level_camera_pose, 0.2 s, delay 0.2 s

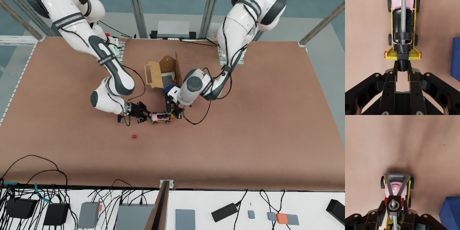R -150 831 279, 54 84 6, -10 0 100, 32. L 20 829 294, -22 97 -2, -11 -1 99, 20. Camera 932, 1 95 32, 100 -1 0
R462708320554584506490500600032 L505707324478597498489499599020

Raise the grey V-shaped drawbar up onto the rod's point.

R462708320554584505490500599000 L505707324478597499489499599000
